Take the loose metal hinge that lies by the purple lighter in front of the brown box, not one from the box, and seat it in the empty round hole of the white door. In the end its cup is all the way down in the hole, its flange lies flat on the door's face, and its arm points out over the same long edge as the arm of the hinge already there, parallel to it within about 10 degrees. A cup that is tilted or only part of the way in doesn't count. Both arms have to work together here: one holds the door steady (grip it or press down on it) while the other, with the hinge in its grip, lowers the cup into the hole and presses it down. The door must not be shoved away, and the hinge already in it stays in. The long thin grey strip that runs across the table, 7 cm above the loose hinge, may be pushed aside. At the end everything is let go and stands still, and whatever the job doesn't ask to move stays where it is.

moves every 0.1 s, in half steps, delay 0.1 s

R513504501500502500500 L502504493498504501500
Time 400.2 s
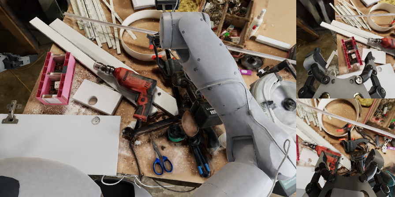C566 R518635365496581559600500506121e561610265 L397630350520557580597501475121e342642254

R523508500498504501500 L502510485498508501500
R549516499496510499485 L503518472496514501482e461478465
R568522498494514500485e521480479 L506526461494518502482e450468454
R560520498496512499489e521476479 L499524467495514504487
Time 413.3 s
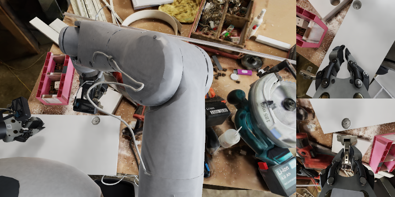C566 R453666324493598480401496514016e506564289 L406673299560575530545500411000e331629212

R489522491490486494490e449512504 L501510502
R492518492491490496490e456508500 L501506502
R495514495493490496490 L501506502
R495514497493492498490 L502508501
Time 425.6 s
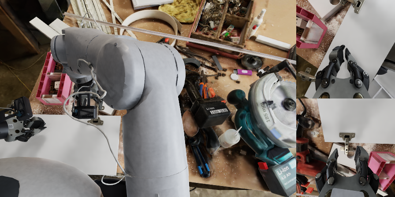C566 R451667315500595468400500499057e497565288 L406673300560575529545499411000e330629213

R498478509 L501482502
R499490504 L502488501
R499494504 L502492501
R499496502 L502494501
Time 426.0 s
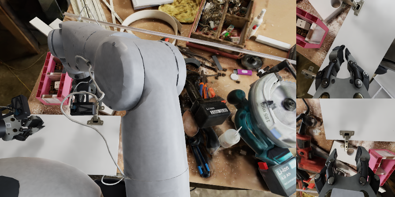C566 R450664316500595468400500499060e497563288 L406671300559575529545499411000e330628213

R499496502 L502496501
L502496501
L501496502
hold
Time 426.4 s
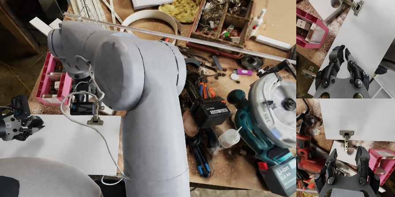C566 R450664316500595468400500499060e497563288 L406671300559575529545499411000e330628213

hold
hold
hold
hold
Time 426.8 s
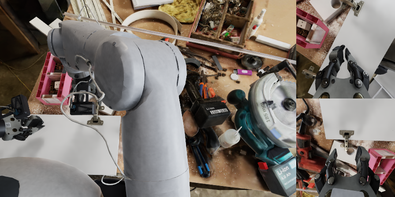C566 R450664316500595468400499499060e497563288 L406671300559575530545499411000e330628213

hold
hold
hold
hold
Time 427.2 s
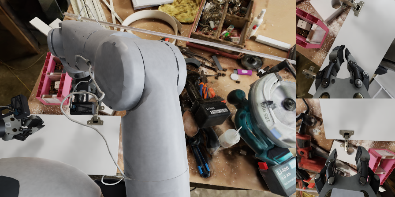C566 R450664316500595468400499499060e497563288 L406671300560575530545499411000e330628213

done
